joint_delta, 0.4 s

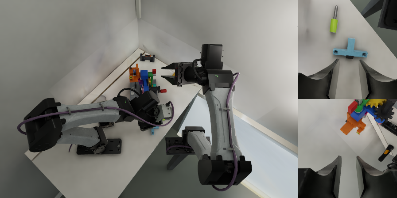R joints -2 50 60 -57 -35 90, 218 -87 280, 57 55 -61, -74 2 -68, 26. L joints -64 67 33 -24 10 15, 92 -32 54, 7 -55 -83, -99 -13 0, 35. Camera -192 -8 837, 47 -2 -88, -2 -100 1

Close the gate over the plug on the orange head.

L489515512531515521501
